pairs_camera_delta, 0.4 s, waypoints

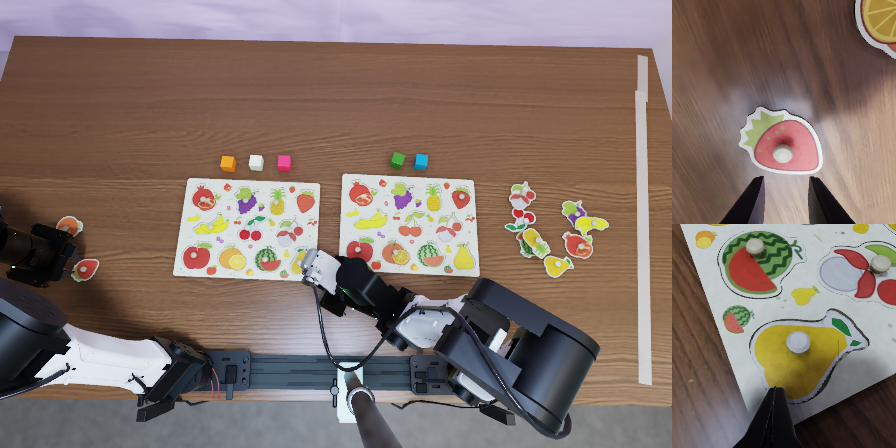R -47 103 779, -71 -18 69, 46 -86 25, 0. L -516 78 748, -2 29 96, 28 -92 28, 23. Camera 795, 1 -29 -96

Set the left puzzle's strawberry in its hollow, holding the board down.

R: position x=+10 y=+12 z=+13 rotation rx=-2.5 ry=+3.4 rz=-1.1 | L: position x=-2 y=+3 z=+1 rotation rx=-0.1 ry=+0.0 rz=-0.9 grip=+1
